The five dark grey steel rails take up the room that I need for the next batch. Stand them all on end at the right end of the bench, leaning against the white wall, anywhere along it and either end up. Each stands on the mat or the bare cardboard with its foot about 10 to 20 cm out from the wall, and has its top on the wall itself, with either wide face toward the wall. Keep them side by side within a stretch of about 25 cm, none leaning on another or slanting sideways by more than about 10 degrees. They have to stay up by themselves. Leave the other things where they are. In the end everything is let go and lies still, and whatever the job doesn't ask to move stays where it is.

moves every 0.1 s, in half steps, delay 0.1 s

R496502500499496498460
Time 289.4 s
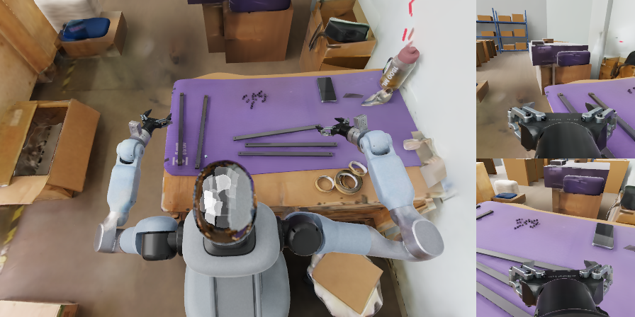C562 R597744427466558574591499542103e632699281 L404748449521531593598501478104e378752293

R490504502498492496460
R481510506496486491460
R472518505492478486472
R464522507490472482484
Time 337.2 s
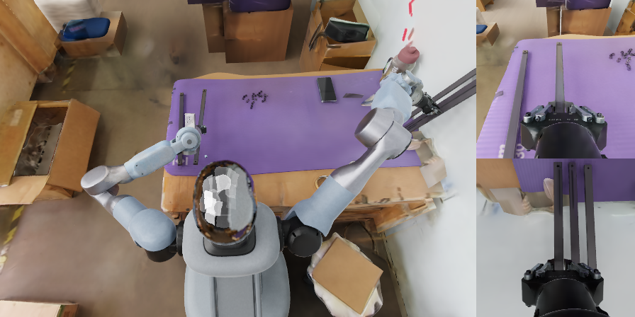C562 R705709412587549504495500600021e595639339 L450760433499572570600503499021e373715334

R518518501
R512512503
R510510504
R509510505
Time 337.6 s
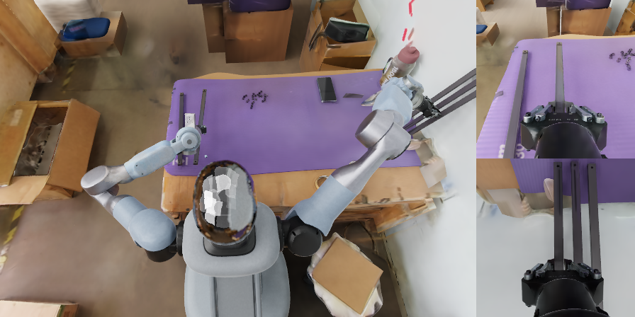C562 R709713412587549504496500600021e596642340 L450760433499572570600503499021e373715334

R508510503
R508510503
R505508502
R503508503
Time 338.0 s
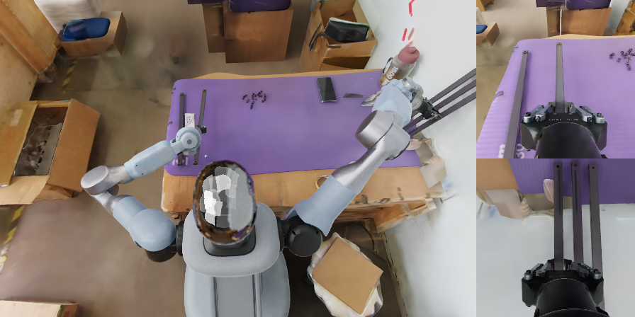C562 R710715412587549504496500600021e597644341 L450760433499572570600503499021e373715334

R502506504
hold
hold
hold
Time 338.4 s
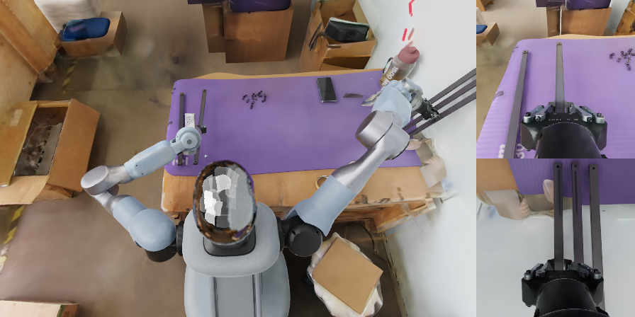C562 R710716412587549504496500600021e597645341 L450760433499572570600503499021e373715334

R501500502500498500517
R501500502500498500517
R501500502500500500514
R500502500500500500505
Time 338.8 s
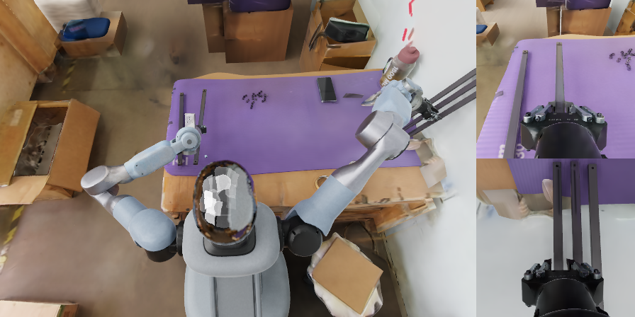C562 R710716413587549504495500600034e597645341 L450760433499572570600503499021e373715334

hold
hold
hold
R493496499
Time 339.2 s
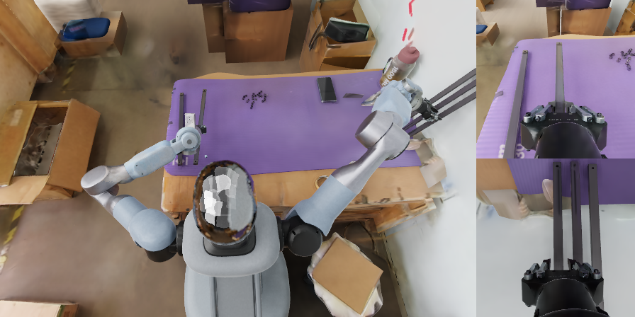C562 R710716413587549504495500600037e597644341 L450760433499572570600503499021e373715334

R487492499
R471484499
R456478499 Le496472506
R441480499499498503500 Le494466507
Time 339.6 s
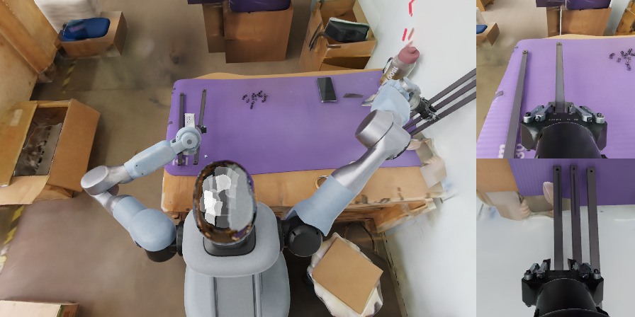C562 R706714412587549504495500600037e596642340 L450760433499572570600503499021e373715334

R433484496500498504500
R430492495499498509509 L507500497500502500490
R429498496498496512509 L516500496500504500490
R426500499499494513507 L534494492502510499490e499476507
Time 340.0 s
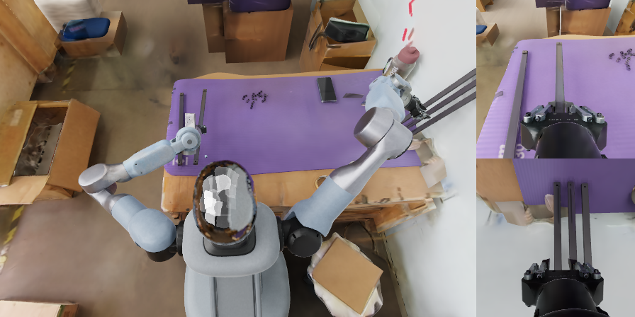C562 R693712412585553505494500600041e591634336 L450760433499572570600503498021e373711335

R424502500499494513500 L547488489503516497490e499472507
R425502497499496513500 L558482488507518497490
R423500498499496513500 L562484487507520497490
R424498500498494512500 L573486482505522496490
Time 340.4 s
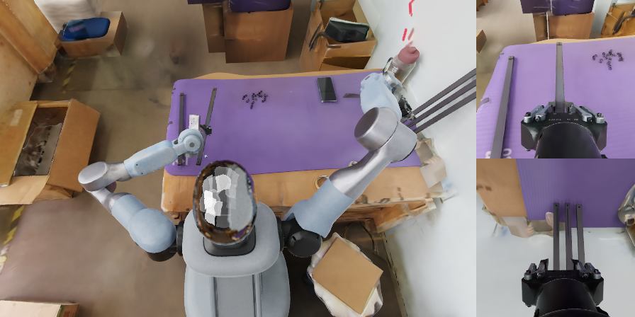C562 R678712411579560508491500600046e588628330 L460757432508569572599501487021e373710336

R426498499498494512500 L569484484506522498490
R425500497499496513500 L571484483507522497490
R426498499499496513500 L568486482507522497490
R426496499499494513500 L570486481506522498490e510476518
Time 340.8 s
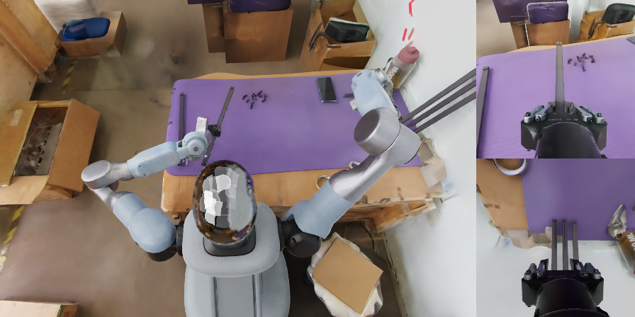C562 R663712411573567510488500599046e586623325 L475753429521565573596500472021e375710339

R426496499499494513500 L568488482506522498490e511472521
R425496497500494511500 L568482486507522497490
R426498499500494511500 L567486484506520498490
R425498497499496513500 L568486482506520498490
